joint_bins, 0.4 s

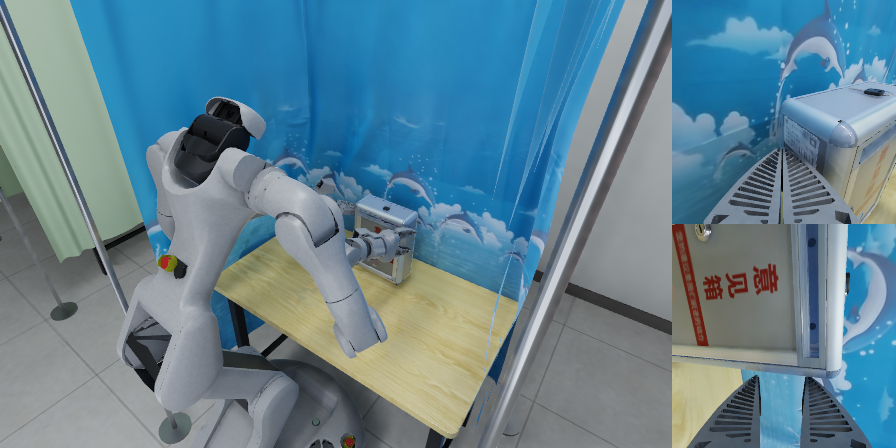R joints -48 -32 -56 -119 -79 -69 28, 563 -153 219, 93 -14 -34, 33 -5 94, 59. L joints 60 12 3 -113 -2 30 -28, 612 94 219, 81 -49 -33, -51 -86 0, 0. Camera -448 -683 1050, 63 54 -56, 65 -76 0

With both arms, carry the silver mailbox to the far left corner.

120 144 140 135 107 142 139 126 129 125 132 123 130 132 132 0
